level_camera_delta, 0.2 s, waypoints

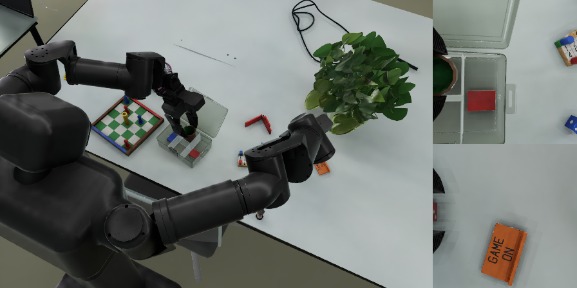R 268 1211 641, 14 99 9, 56 0 -83, 39. L -92 1169 753, 27 94 -20, -61 0 -80, 42. Camera 1236, 0 86 51, 100 0 0

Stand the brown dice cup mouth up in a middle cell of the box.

R500499499501501500499 L500502500500500500490
